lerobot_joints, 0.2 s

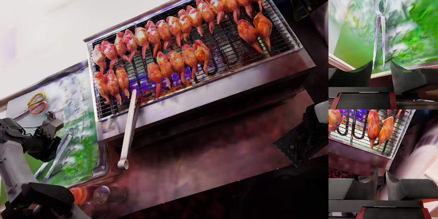R joints -26 80 96 -82 -11 -24, 245 -434 379, 43 0 -90, 1 -100 1, 22. L joints 13 141 135 -71 1 76, 504 482 194, 24 4 -97, -86 -45 -23, 49. Camera 12 -3 890, 44 1 -90, -54 -80 -27
{"right_j1.pos": -26.1, "right_j2.pos": 80.5, "right_j3.pos": 96.3, "right_j4.pos": -82.3, "right_j5.pos": -11.0, "right_j6.pos": -24.2, "right_grip.pos": 25, "left_j1.pos": 12.7, "left_j2.pos": 141.2, "left_j3.pos": 135.4, "left_j4.pos": -70.6, "left_j5.pos": 0.7, "left_j6.pos": 75.8, "left_grip.pos": 57}

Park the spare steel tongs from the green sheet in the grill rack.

{"right_j1.pos": -25.9, "right_j2.pos": 81.8, "right_j3.pos": 97.4, "right_j4.pos": -82.6, "right_j5.pos": -12.4, "right_j6.pos": -25.6, "right_grip.pos": 25, "left_j1.pos": 12.7, "left_j2.pos": 141.2, "left_j3.pos": 135.4, "left_j4.pos": -70.6, "left_j5.pos": 0.7, "left_j6.pos": 75.8, "left_grip.pos": 56}
